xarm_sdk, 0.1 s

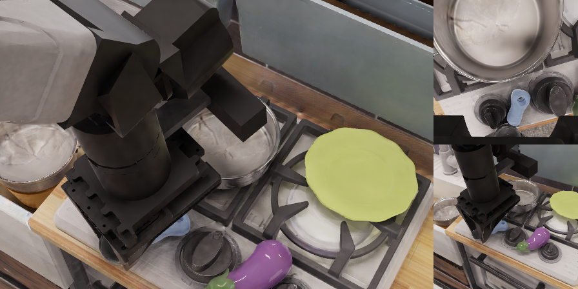R 236 -43 19, 12 -4 -99, -31 -95 0, 32. Camera 53 -257 592, 47 28 -84, 52 -86 0
arm.set_servo_cartesian([236.3, -42.8, 19.4, 180.0, -7.0, -17.9])
arm.set_gripper_position(368)

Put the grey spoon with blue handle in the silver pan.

arm.set_servo_cartesian([241.0, -42.8, 43.6, 180.0, -7.2, -17.9])
arm.set_gripper_position(0)
